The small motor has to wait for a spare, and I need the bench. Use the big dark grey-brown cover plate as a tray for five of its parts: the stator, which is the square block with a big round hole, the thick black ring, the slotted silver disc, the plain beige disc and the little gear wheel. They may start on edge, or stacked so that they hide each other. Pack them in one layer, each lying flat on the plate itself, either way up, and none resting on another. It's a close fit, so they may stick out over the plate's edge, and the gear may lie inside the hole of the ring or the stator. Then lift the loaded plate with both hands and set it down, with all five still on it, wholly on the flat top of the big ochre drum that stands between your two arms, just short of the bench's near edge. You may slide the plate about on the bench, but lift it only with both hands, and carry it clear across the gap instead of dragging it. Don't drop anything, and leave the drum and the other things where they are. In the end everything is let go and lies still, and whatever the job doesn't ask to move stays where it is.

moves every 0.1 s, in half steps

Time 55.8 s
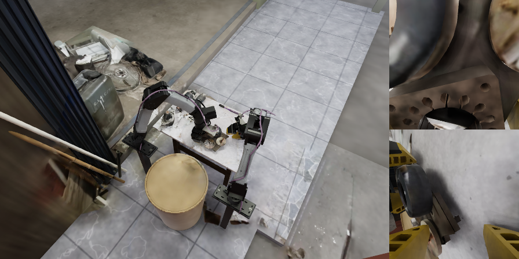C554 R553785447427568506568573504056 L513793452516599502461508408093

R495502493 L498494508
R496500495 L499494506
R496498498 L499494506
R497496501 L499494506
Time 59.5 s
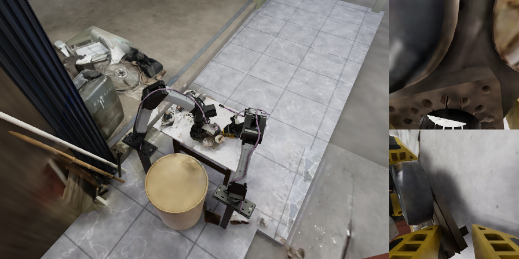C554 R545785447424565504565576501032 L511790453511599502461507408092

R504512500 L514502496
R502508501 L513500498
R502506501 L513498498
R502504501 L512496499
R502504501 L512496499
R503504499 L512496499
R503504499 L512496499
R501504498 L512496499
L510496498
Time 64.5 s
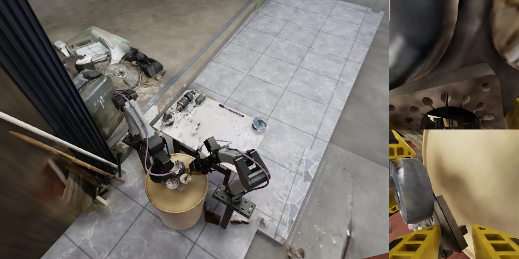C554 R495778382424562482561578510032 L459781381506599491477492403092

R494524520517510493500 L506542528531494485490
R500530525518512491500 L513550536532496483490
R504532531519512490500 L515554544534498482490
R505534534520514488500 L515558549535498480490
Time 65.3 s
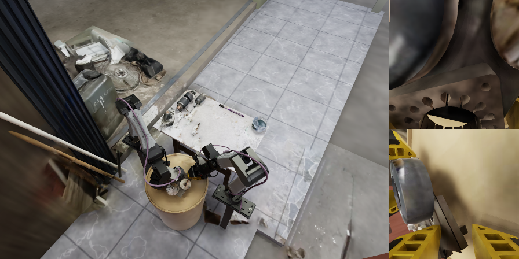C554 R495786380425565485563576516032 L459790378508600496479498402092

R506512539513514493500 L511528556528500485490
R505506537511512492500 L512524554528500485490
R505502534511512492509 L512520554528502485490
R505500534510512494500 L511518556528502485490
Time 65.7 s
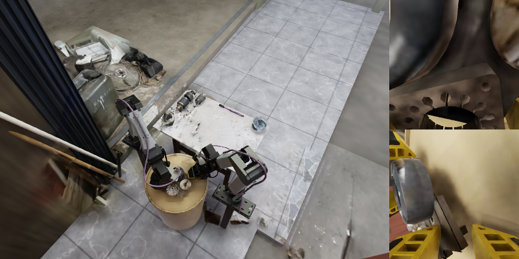C554 R495788380426565486563576517032 L459791378508600496479498402092

R511498535510512494514 L511518556528502485490
R515494535508512493505 L511518556530502486490
R516486522503508499505 L507518560532502487490
R518484509 L497520571535500494490
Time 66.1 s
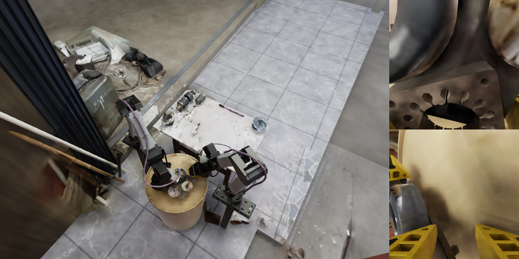C554 R497789385429570494568571517041 L461792377514599495478498402091

R529478501498500504508 L492518571530498498490
R539478498494498503506 L494512558524498501490
R545470492493496505508 L498506542514498503490
R544462485490494506505 L499504531506500505490
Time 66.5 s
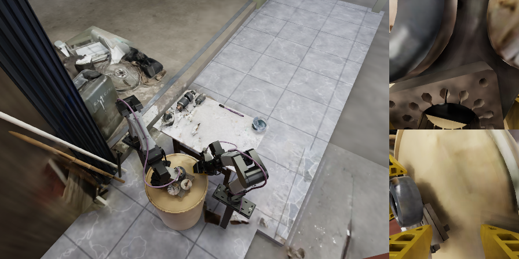C554 R505788388431572499571568517051 L461794381514599500477503403091

R531446480491492509500 L500504530503498506490
R514432478491490513500 L496504529501498507490
R499432477490490515500 L490504527503498506490
R494440477489492517500 L490502527505498507490
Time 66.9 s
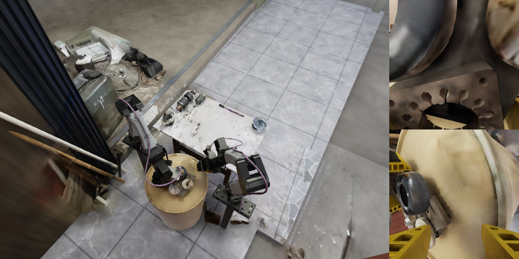C554 R509783388433574498572567519052 L462794381514599498476501403091

R492454476487494516500 L489502526505496507505
R491462479487496516500 L487502525507496508500
R486464484489498517500 L487502520506496505514
R484464487491498518500 L487502516506498505500
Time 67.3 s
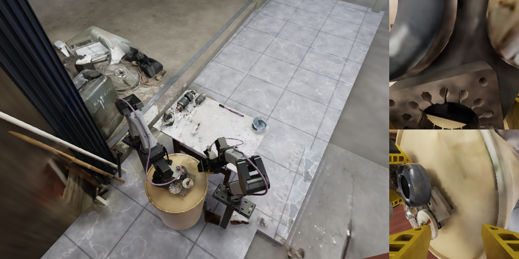C554 R510782386433574495573566518052 L462794383513599498477501403093

R484464492492500519500 L487502516506498505500
R484464492494500520500 L490502511504498505500
R485468494495500518500 L491504509
R486476493494498515500 L493504510
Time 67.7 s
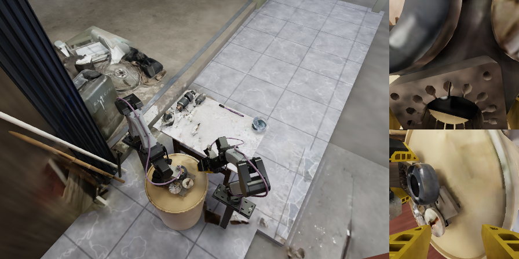C554 R509779386430571495570570518052 L461793383512599499477501403094

R490484493494498511500 L494504508
R494492495496500507500 L495504506
R497498496 L495504504
L498502504
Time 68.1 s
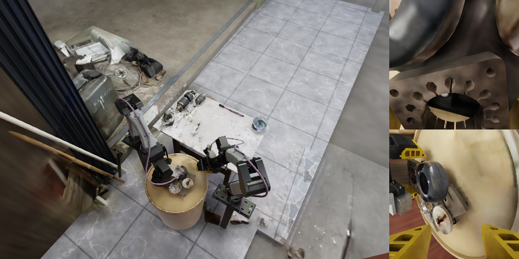C554 R508777385427568493566573516052 L461794384511599499478502403094

hold
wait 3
R502504501
R502504501
R501504498
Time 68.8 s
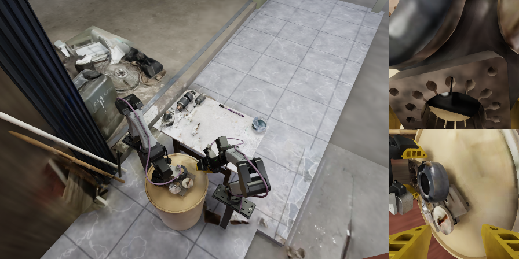C554 R508777386427568493566573517052 L461794384511599500478502403094

R501504498
R501504498
hold
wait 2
R505492498499498497505 L493498501
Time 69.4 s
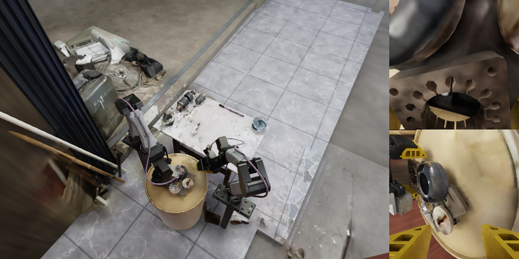C554 R508777385427568493566573516053 L461794384511599500478502403094

R511484497499498497505 L486496501
R524460492501500498515 L471492503
R535438494503498499513 L460488504
R541422487503496499520 L463464501
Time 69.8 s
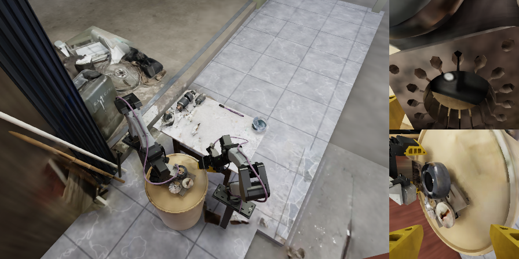C554 R512772386427568496567572515072 L456793387510599503478505402094

R543418475498494499514 L473440490495502497500
R537430465493492501515 L481420488493500496500
R532438460491490500509 L482408484491500495500
R521452464490490502508 L468404488493500496500
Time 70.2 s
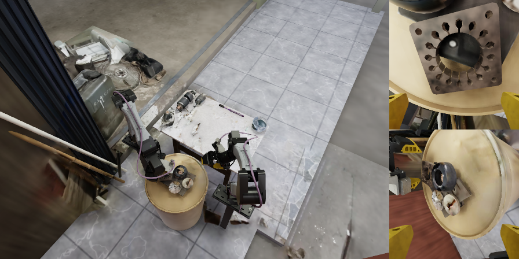C554 R518762385428569498568572516091 L453783387511599502479505402094

R514462469494490503500 L451408499494502499500
R506476476495492502500 L437416508
R502482483496494503500 L433422512
R498486490 L441432509
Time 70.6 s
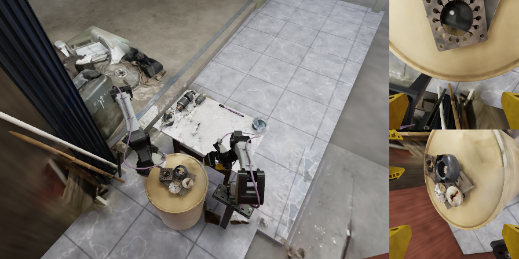C554 R520759382428569494567572516094 L444771389511599502476504403094

R498486495 L449440507
R499486497 L464454504496496500500
R499486497 L474462498494496499500
R499488497 L486472493492496498500
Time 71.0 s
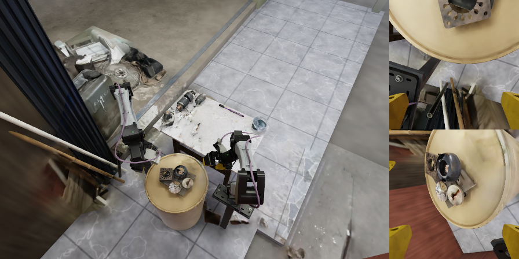C554 R520758382428569494567572516094 L438766392510599504478507403094

R499494497 L492478485490498497500
L497482480488500496500
L498484478488502498500
L499484477488502498500
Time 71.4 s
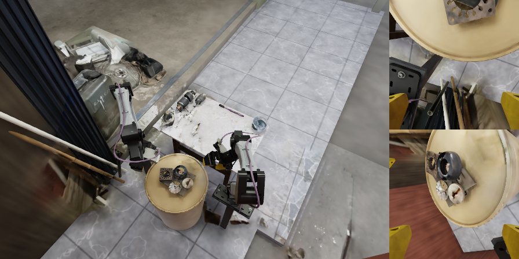C554 R520758382428569493567572516094 L437766393510599505479507402094

L499484477488502498500
L500486479488502498500
L499490484492502498500
L499496488
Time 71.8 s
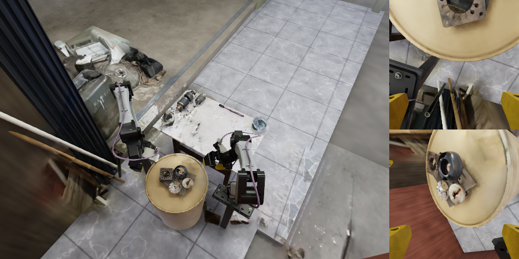C554 R520758382427568493567573516094 L437764391511599501478504402094

L500498491
L501502494
hold
hold
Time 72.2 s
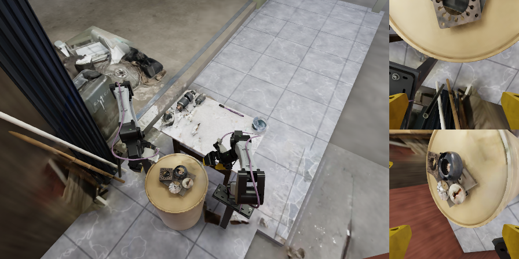C554 R520758382427568493566573516094 L437763390512599500478502402094

hold
hold
hold
hold
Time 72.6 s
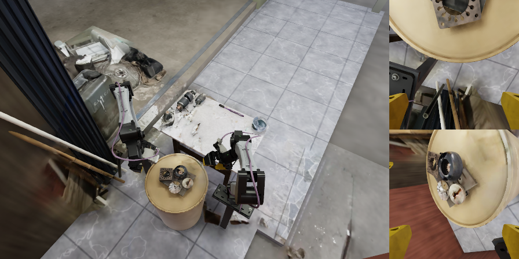C554 R520758382427568493566573516094 L437764390512599500478503402094

hold
hold
hold
hold
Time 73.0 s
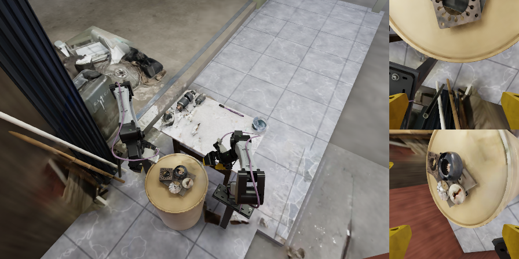C554 R520758382427568493566573517094 L437764390512599500478503402094

hold
hold
hold
hold
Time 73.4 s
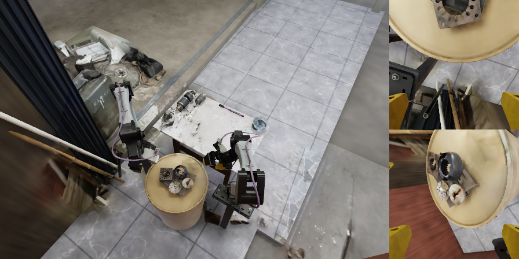C554 R520758382427568493566573517094 L437764390512599500478503402094

hold
hold
hold
hold
